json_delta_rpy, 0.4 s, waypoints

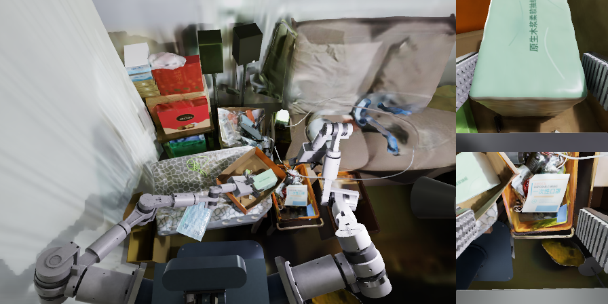R 449 -409 253, -3 3 -100, 0 -100 -3, 81. L 448 -221 78, 31 -70 -64, -91 -41 0, 78. Camera -20 -42 1331, 47 -2 -88, -4 -100 0

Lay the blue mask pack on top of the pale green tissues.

{"right": {"position": {"x": 0.0, "y": -0.2, "z": -0.1}}, "left": {"position": {"x": -2.3, "y": -0.5, "z": 26.5}, "rotation": {"roll": 0.1, "pitch": -0.5, "yaw": -0.6}, "grip": 1.00}}
